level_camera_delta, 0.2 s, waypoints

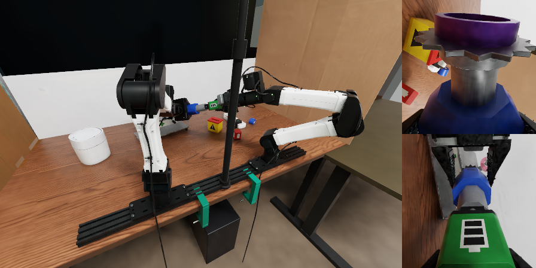R 75 270 719, -85 33 42, -12 -88 45, 40. L -61 322 785, 51 34 79, -12 -88 45, 54. Camera 528, 0 51 86, 100 0 0

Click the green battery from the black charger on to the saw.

R498502500500500500487 L500500500500500500487
